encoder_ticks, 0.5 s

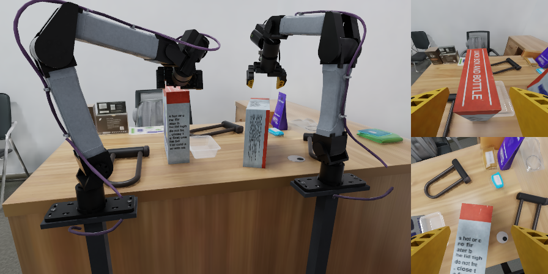R joints 15 92 98 -68 15 27, 376 -274 264, 50 -13 -86, -27 -96 -1, 93. L joints -64 78 64 -22 -58 -30, 280 79 289, 95 -1 -31, -2 -100 -3, 92. Camera -604 174 372, 93 -20 -30, -21 -98 0
2218,3099,3160,1279,2217,2360,93,1319,2940,2781,1797,1384,1708,92

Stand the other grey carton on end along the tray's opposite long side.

2256,3144,3132,1342,2313,2485,93,1376,2661,2690,1712,1534,1795,93
